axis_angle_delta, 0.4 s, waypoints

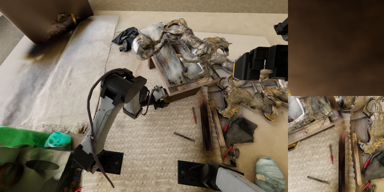R 273 -260 437, 44 1 -90, 1 -100 -1, 94. L 352 -72 72, 36 -90 -24, -93 -38 2, 41. Camera 61 1 696, 42 9 -90, 12 -99 -5

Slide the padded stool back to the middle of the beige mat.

right position: 0.0 0.0 0.0; rotation: -0.05 -0.97 -0.22 0.1
left position: -1.8 3.4 -0.4; rotation: 0.20 -0.01 -0.98 5.7; gripper: 3.0
